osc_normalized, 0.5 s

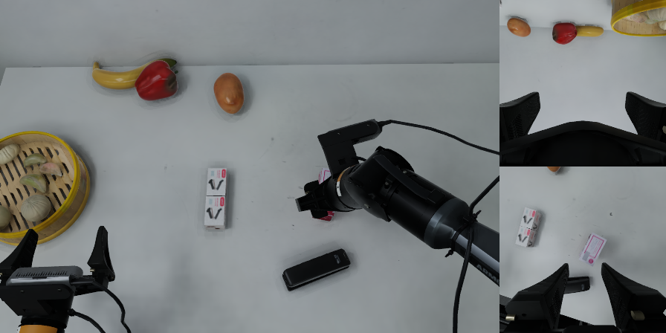R 279 -102 140, 30 12 -95, 32 -95 -2, 54. L 183 300 196, 98 4 -20, -5 100 -3, 100. Camera 3 2 830, 43 4 -90, 3 -100 -3

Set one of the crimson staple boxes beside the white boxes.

[0.130, -0.020, 0.070, 0.004, -0.017, -0.520, -0.09, 0.000, 0.000, 0.000, 0.000, 0.000, 0.000, -1.00]
